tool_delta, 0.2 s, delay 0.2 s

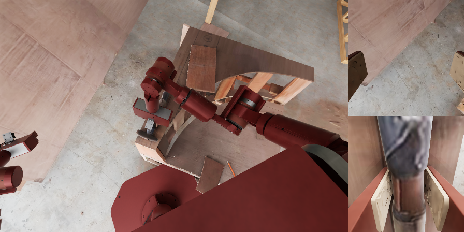R -25 680 252, 1 100 0, -94 1 35, 27. L -559 723 180, -28 74 61, 90 -1 43, 74. Base. Head -25 68. Camera 693, 8 92 39, 100 -9 0

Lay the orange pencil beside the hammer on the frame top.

R500501500500500500521 L500500500500500500500 B500500500
